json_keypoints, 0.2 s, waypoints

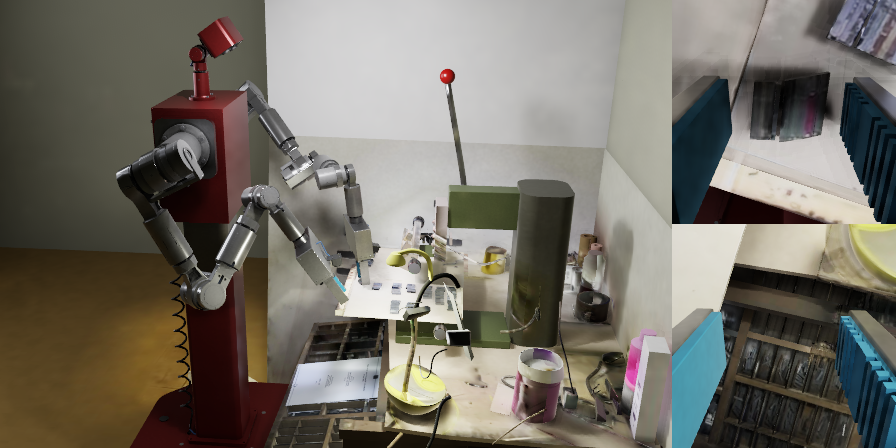R 374 -221 91, 54 12 -83, 20 -98 -1, 41. L 413 35 22, 13 4 -99, 29 -96 0, 41. Camera 522 -1776 837, -10 93 -34, 99 10 0
{"right": {"points": [309.4, -234.7, 190.4, 368.4, -191.0, 90.8, 380.6, -250.3, 90.4]}, "left": {"points": [397.5, 30.6, 141.2, 421.4, 6.1, 22.3, 404.1, 64.2, 22.3]}}

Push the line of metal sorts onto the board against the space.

{"right": {"points": [309.3, -234.4, 190.3, 368.3, -190.9, 90.7, 380.5, -250.0, 90.3]}, "left": {"points": [397.5, 30.6, 138.2, 421.3, 6.2, 19.2, 404.1, 64.1, 19.3]}}
